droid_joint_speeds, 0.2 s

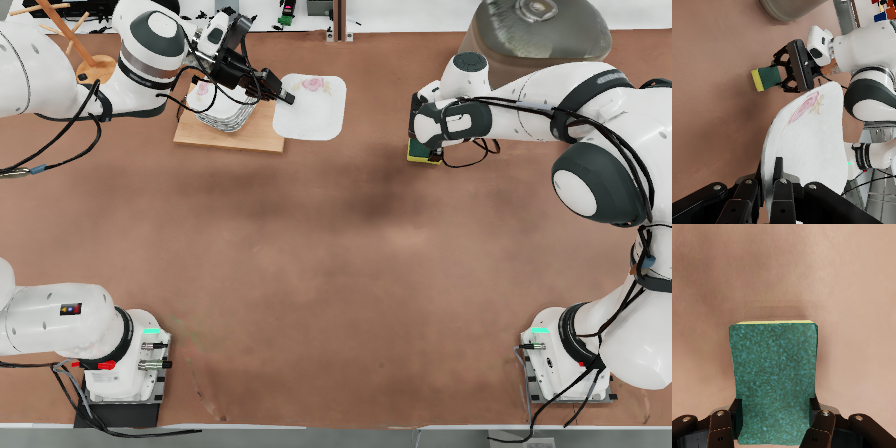R joints 46 30 -19 -119 19 147 -68, 520 -261 28, 0 1 -100, 99 -15 0, 54. L joints 5 10 -30 -119 -63 124 41, 493 124 294, -13 -82 -55, -35 -48 80, 10. Camera -92 7 1032, 36 1 -93, 0 -100 -1

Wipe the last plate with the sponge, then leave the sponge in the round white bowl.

[-0.34, -0.89, 0.33, -0.67, 0.92, 0.21, -0.89, 0.85, 0.00, 0.00, 0.00, 0.00, 0.01, 0.00, 0.00, 1.00]
